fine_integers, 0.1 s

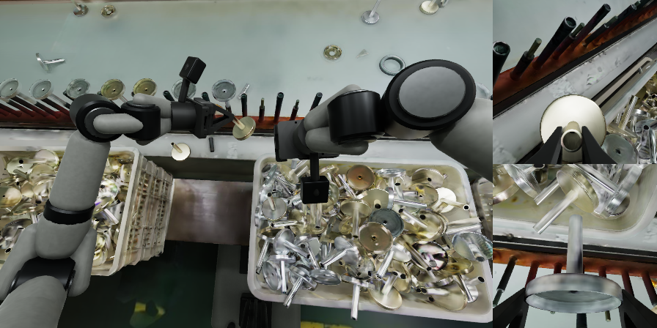R 462 -80 236, 22 4 -98, -12 99 1, 64. L 533 79 232, 36 -73 -58, -56 -67 49, 13. Base. Camera 290 -9 651, 30 8 -95, 7 -100 -7
46189,-7970,23603,-1782,29135,393,6369,53332,7934,23171,22387,-5332,7530,1287,0,0,0

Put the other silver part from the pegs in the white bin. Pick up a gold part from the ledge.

45105,-8124,23479,-1468,29386,332,4468,53445,7576,23485,21935,-4931,7350,0,0,0,0
